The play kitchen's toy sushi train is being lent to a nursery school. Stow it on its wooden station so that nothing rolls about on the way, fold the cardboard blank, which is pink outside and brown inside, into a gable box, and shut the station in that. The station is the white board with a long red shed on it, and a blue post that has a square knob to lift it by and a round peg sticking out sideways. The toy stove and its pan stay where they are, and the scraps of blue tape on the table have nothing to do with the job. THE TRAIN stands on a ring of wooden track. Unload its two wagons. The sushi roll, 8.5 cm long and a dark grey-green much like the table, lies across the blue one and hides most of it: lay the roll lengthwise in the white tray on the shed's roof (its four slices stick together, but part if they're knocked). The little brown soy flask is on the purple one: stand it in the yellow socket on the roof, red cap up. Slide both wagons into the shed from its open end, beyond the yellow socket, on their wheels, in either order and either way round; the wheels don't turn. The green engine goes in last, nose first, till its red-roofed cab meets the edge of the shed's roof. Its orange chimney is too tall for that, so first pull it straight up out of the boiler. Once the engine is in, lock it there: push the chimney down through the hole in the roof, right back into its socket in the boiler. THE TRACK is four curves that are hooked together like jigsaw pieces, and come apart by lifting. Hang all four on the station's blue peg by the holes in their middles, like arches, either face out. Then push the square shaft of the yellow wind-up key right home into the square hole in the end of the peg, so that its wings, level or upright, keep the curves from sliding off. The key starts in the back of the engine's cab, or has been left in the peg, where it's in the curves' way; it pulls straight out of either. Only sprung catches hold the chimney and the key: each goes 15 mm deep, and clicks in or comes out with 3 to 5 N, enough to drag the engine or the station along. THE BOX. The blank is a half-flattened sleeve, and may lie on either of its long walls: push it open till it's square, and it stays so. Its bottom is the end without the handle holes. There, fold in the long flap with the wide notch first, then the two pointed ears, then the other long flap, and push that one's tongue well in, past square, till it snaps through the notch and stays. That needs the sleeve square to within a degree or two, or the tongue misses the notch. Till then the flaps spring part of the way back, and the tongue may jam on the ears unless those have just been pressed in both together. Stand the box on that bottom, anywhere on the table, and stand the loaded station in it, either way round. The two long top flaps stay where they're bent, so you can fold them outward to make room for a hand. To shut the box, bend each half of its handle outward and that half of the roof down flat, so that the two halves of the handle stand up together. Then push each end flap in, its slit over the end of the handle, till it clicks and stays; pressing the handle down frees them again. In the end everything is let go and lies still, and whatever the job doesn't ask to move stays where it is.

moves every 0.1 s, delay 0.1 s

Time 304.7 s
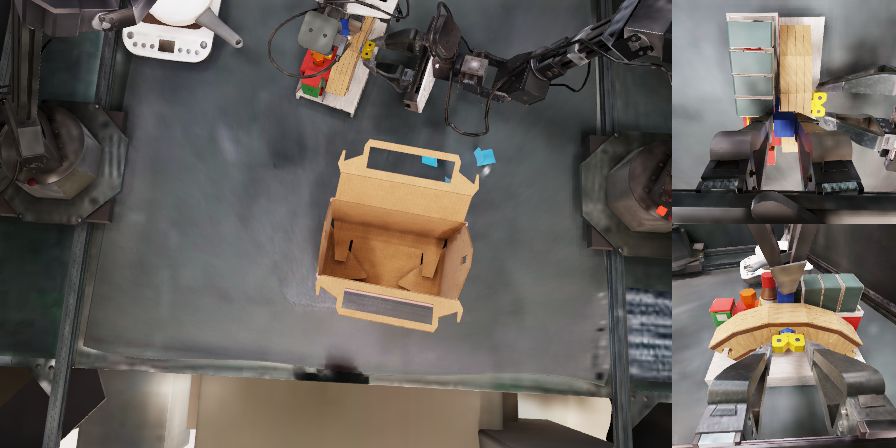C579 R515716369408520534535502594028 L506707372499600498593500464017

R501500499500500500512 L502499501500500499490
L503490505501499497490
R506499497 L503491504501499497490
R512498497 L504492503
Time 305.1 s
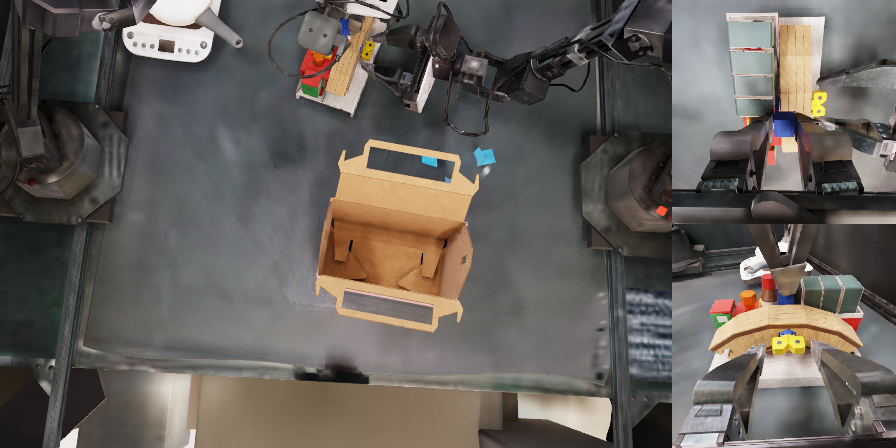C579 R515715369408520534535503594041 L506707372499600498593500464017

R516497495 L503498501500500499490
R517494496 L501502498500500500490
R518494497 L499502498499500501515
R519494498 L498501498499500501515
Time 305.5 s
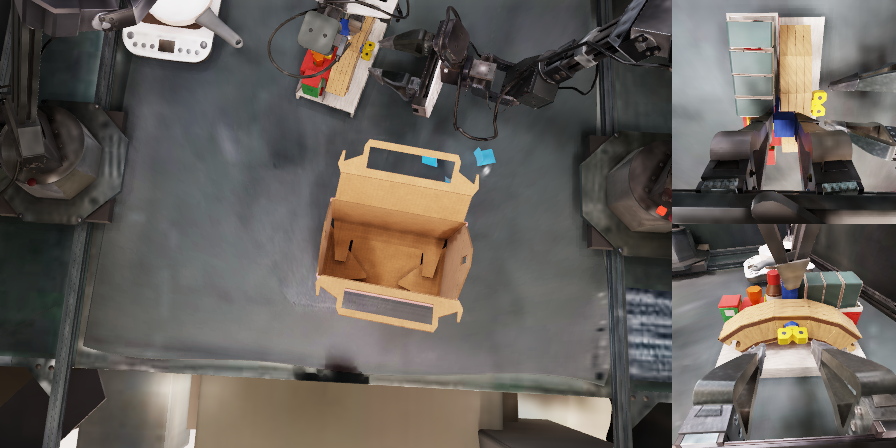C579 R519715366408520533534503594041 L506707372499600498593500464018

R518495498 L498487498499500500512
R517496498 L501469498500499498500
R515497499 L503460499500499497500
R511498500 L501457497497494496500
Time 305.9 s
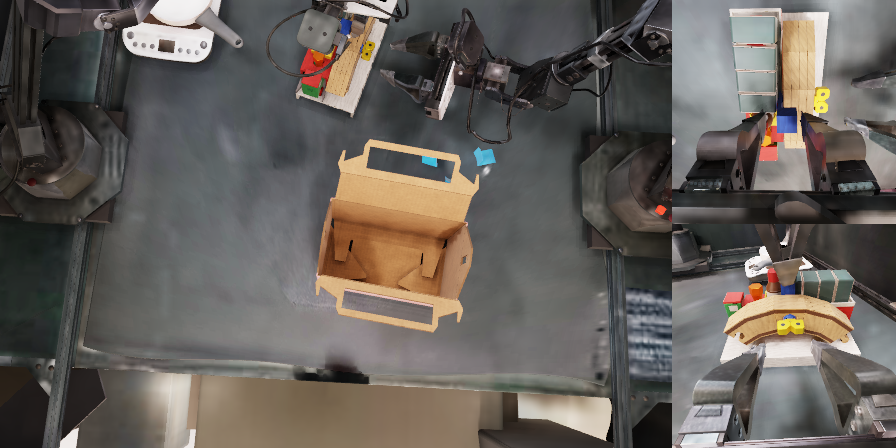C579 R523714364408520533534504594041 L505705371497600497593502464031

R507499501 L498457494494489496500
R506499502 L493467490491484497500
R505500501 L488477488489481498500
R505500501 L487481486488481498500
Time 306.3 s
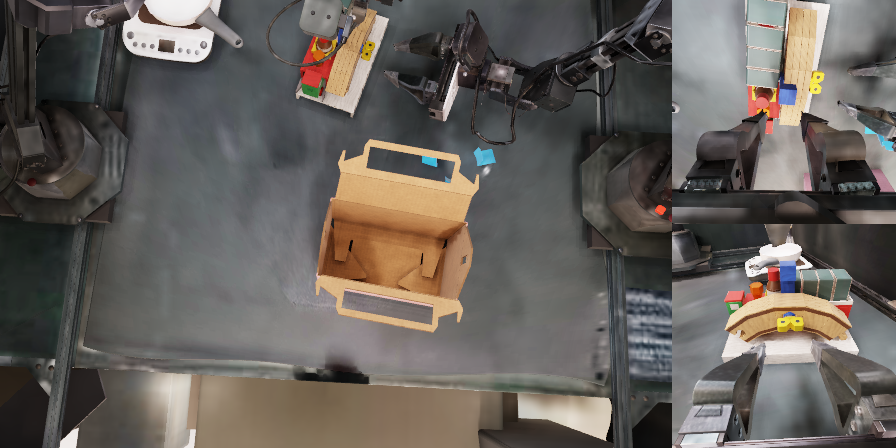C579 R524714364408520533534504594041 L504697368499599488597499477031

R505499501 L486484484487481499500
R504502502501500497500 L487483484486481500500
R503504501502500496500 L487484485486480500500
R501500501507499491500 L487484484486480500500
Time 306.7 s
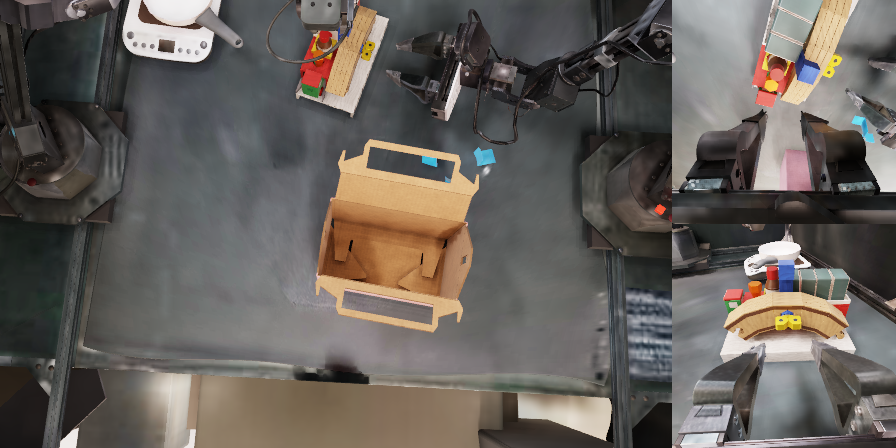C579 R525714364408521533535502594041 L499694363501596473600499501031

R500495500512498487500 L488484484487481501500
R499491499514497484500 L488484484487481501500
R498490498514497483500 L488484484486481501500
R497489496513496483500 L488485485486481502500
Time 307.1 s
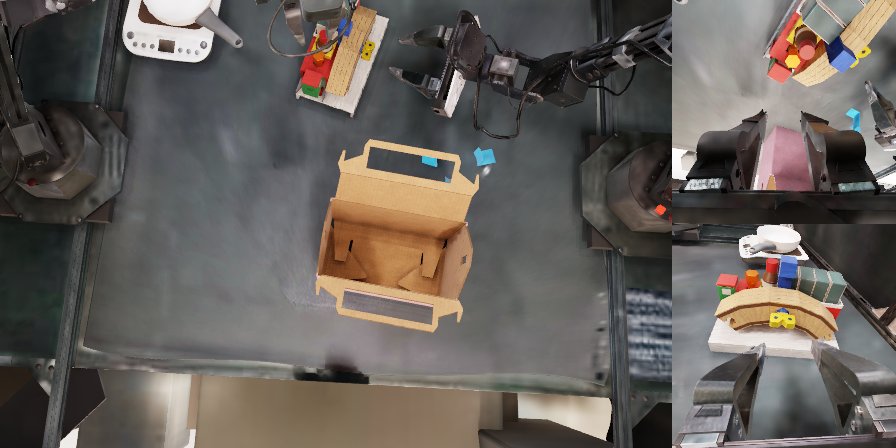C579 R526712365412531536532483593041 L495692358505591459597506525031

R495487497513495483500 L488485485486481502500
R493486499513495483500 L488486484486481502500
R492485499512494483500 L488486485486481502500
R492485499511494483500 L489486486486481502500
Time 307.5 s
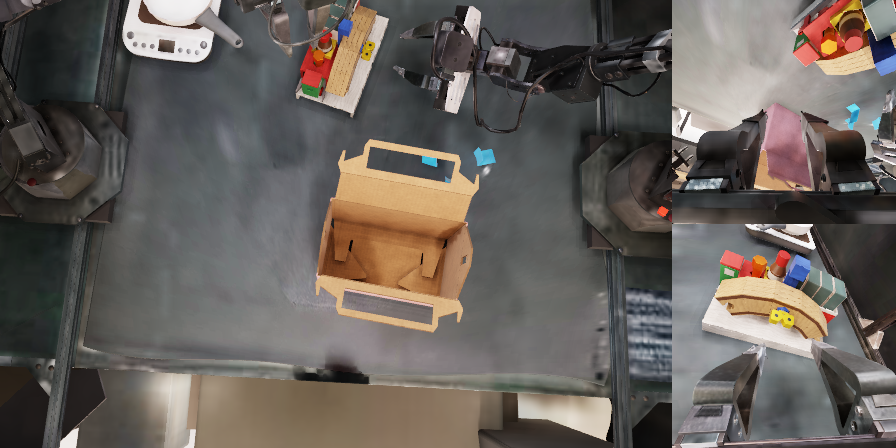C579 R526709365419546537519461590041 L490690353511583446588518544031

R491485499511493483500 L490485485486482503500
R489484499510492483495 L490486485486482503500
R488484500508492482495 L489486485485482503500
R487485501507492482500 L489487486485482503500
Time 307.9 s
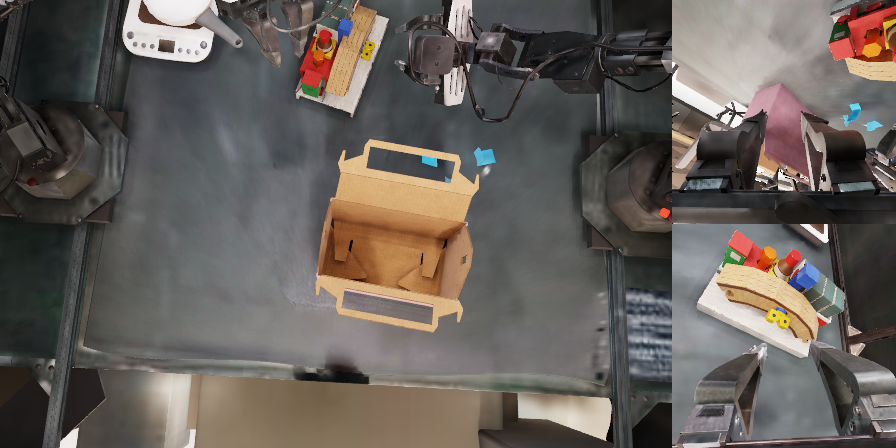C579 R525705365428559537501447585038 L486688348518575436574532559031

R486485501507491482500 L489487487485482503500
R484486501506490482500 L490488486485482503500
R484487500504490482500 L490488486485482504500
R483491499502490481500 L490488486484483504500
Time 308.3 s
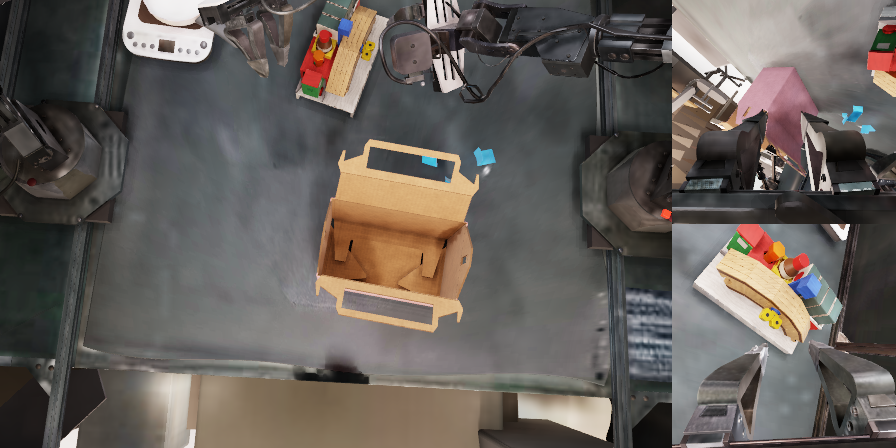C579 R523701367441572536477442578037 L481685343528564429557548566031

R483493499501489481500 L489488487484483504500
R483494499500489481500 L489489487484483504500
R483495500499489481500 L490489487484483504500
R483494500498488481495 L490489487483484503500
